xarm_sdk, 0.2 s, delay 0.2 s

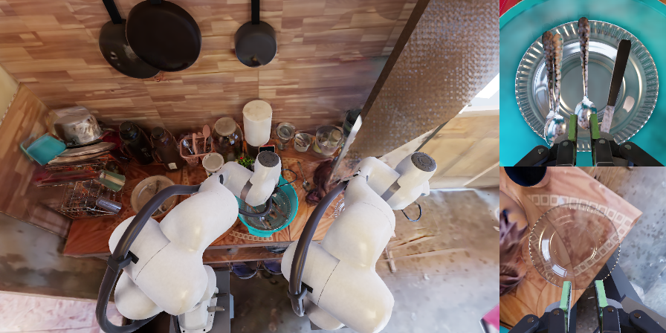R 272 -490 231, 5 -7 -100, -83 -56 0, 29. L 333 -31 170, 0 2 -100, 65 -76 -1, 17. Camera -91 28 1210, 49 0 -87, -5 -100 -2
right.set_servo_cartesian([271.6, -489.8, 231.2, 179.8, -4.9, -55.7])
right.set_gripper_position(273)
left.set_servo_cartesian([332.9, -30.5, 169.7, -179.4, -0.8, 40.6])
left.set_gripper_position(156)

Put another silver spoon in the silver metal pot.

right.set_servo_cartesian([271.5, -489.9, 231.1, 179.8, -4.9, -55.7])
right.set_gripper_position(276)
left.set_servo_cartesian([345.2, -25.3, 113.3, -180.0, 0.1, 40.3])
left.set_gripper_position(160)
